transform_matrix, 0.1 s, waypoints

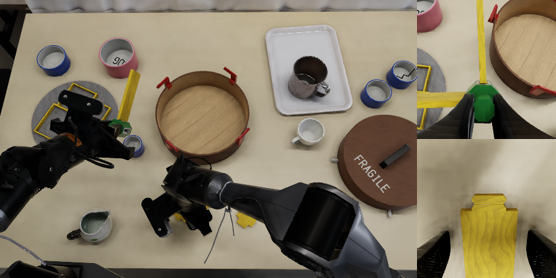R 176 45 14, -1 1 -100, 85 53 0, 67. L 296 197 180, 61 -24 -75, -34 -94 2, 18. Camera 8 -16 849, 37 3 -93, 3 -100 -1
right matrix: -0.527 0.850 -0.006 0.176 0.850 0.527 0.007 0.045 0.009 -0.001 -1.000 0.014; gripper: 0.067
left matrix: 0.710 -0.342 0.615 0.296 -0.244 -0.939 -0.241 0.197 0.660 0.022 -0.751 0.180; gripper: 0.018

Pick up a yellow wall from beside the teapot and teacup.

right matrix: -0.524 0.852 0.004 0.174 0.852 0.524 0.011 0.039 0.007 0.009 -1.000 0.045; gripper: 0.068
left matrix: 0.786 -0.027 0.617 0.293 0.249 -0.900 -0.357 0.186 0.565 0.434 -0.701 0.216; gripper: 0.001
